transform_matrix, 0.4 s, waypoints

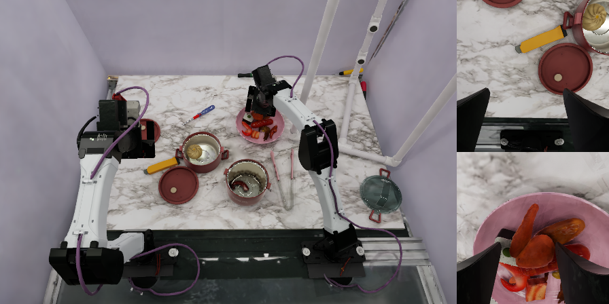R 536 -85 46, 49 9 -86, -11 -98 -16, 66. L 259 310 225, 57 1 -82, 2 -100 0, 86. Camera -169 51 972, 49 -2 -87, -1 -100 1
right matrix: 0.862 -0.111 0.494 0.536 -0.178 -0.980 0.089 -0.085 0.475 -0.165 -0.865 0.046; gripper: 0.066
left matrix: 0.822 0.017 0.569 0.259 0.012 -1.000 0.012 0.310 0.569 -0.003 -0.823 0.225; gripper: 0.086

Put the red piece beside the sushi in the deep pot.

right matrix: 0.863 -0.115 0.492 0.535 -0.179 -0.980 0.084 -0.085 0.472 -0.160 -0.867 0.046; gripper: 0.048
left matrix: 0.823 0.018 0.568 0.259 0.013 -1.000 0.012 0.310 0.569 -0.003 -0.823 0.225
